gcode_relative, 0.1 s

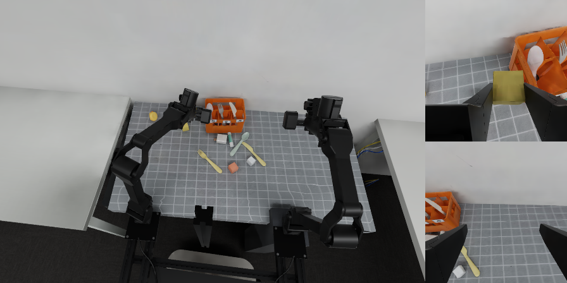R 351 -296 332, 76 0 -65, 2 -100 1, 86. L 451 141 179, 68 -11 -72, -15 -99 0, 31. Camera -154 29 1009, 48 1 -88, 7 -100 2

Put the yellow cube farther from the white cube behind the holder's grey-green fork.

T1 G91 G1 X0.0 Y0.0 Z0.0 A0.0 B0.0 C0.0 S86.0
T2 G91 G1 X2.1 Y-2.0 Z4.1 A0.1 B-0.3 C-0.7 S26.1
